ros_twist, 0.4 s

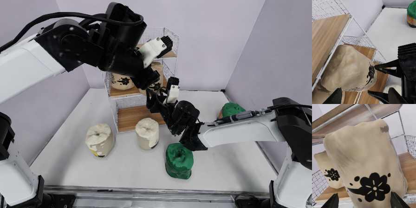R 338 12 292, 88 44 20, 48 -80 -36, 65. L 297 26 396, 73 -44 -53, -68 -58 -46, 61. Camera -87 6 590, 76 0 -66, 2 -100 2

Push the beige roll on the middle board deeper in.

right_twist: {linear: {x: 0.040, y: 0.002, z: 0.003}, angular: {x: -0.06, y: -0.01, z: -0.04}}
right_gripper: {position: 0.066}
left_twist: {linear: {x: -0.134, y: 0.053, z: -0.005}, angular: {x: -0.03, y: -0.12, z: 0.00}}
left_gripper: {position: 0.066}
